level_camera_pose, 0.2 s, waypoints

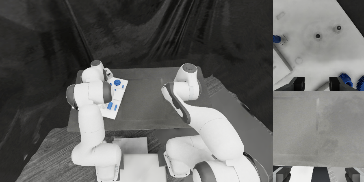R 249 881 449, -1 100 2, 100 1 6, 78. L -299 1140 680, 0 100 -2, 79 1 62, 34. Camera 1197, -1 88 47, 100 1 0
R562720362499600502600501506078 L425785420500600498579501562034

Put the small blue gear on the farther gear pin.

L429783420500600500591500541034
